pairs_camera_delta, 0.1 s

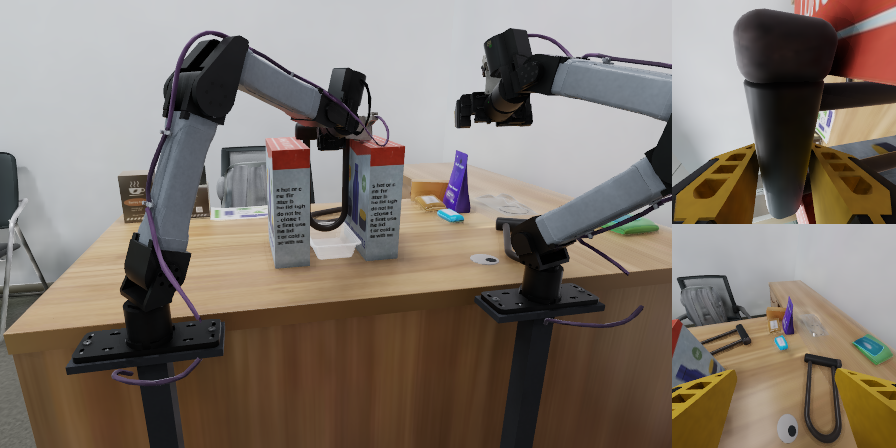R 331 -229 923, 10 4 99, 99 -2 -10, 92. L -25 -225 1022, -23 -11 97, 4 99 12, 40. Camera 372, 0 -96 -30

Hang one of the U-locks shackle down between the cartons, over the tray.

R: position x=+0 y=+0 z=+0 grip=+1 | L: position x=+0 y=-2 z=+0 rotation rx=+0.6 ry=+0.1 rz=-0.5 grip=+36
